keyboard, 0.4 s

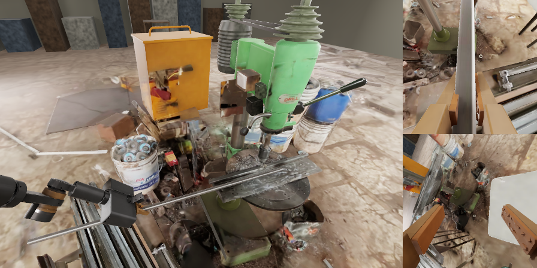R 508 445 20, 10 62 78, 60 59 -55, 54. L -188 602 401, 62 75 23, 35 0 -94, 9. Base. Camera 622, 1 57 82, 100 -2 0

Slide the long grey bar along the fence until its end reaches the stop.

R> f1 s1 L> a18 s1 x9
